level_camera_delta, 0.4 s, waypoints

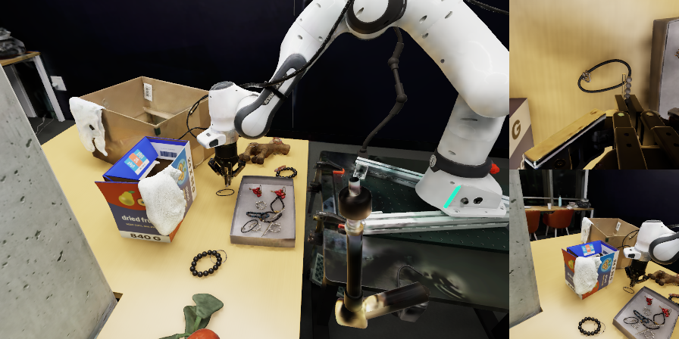R -95 615 816, 0 100 -1, 99 0 -16, 8. Camera 683, 0 57 82, 100 0 0

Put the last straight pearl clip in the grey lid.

R576492459501546499492
